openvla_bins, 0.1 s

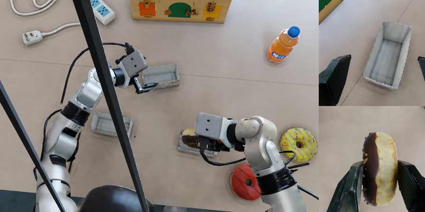R 106 76 778, -57 13 81, 20 -93 30, 37. L -31 -98 896, 72 -21 66, 43 88 -20, 81. Camera 917, 0 -29 -96

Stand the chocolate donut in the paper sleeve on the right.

128 130 137 128 128 129 0 131 130 137 128 128 129 254
